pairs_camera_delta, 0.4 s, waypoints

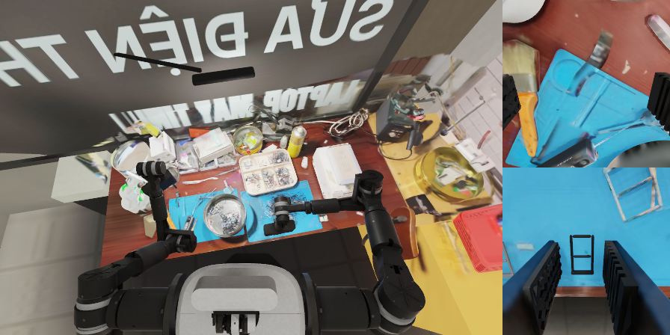R 134 334 1203, 2 43 90, 99 -16 6, 26. L -433 123 1209, 5 42 91, 76 -61 23, 80. Camera 1249, -2 -43 -90

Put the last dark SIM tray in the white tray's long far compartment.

R: position x=+0 y=+1 z=+2 rotation rx=-0.1 ry=-0.1 rz=-0.6 grip=-1 | L: position x=-2 y=-1 z=+0
